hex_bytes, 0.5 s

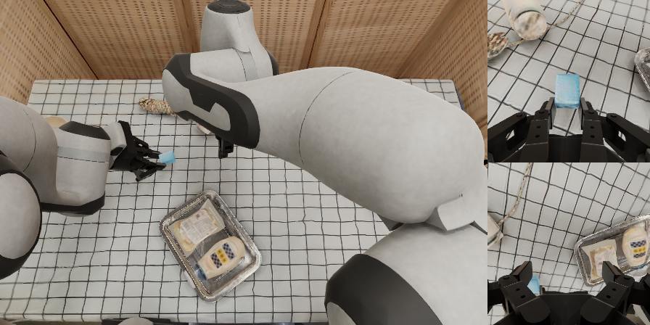R -63 688 331, -12 96 -26, 32 -21 -92, 85. L -241 820 334, 58 79 21, 38 -3 -93, 27. Camera 874, 0 93 37, 100 0 0

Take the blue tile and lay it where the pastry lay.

7FA7FE80080080080000478980289D7FD80380DFF7
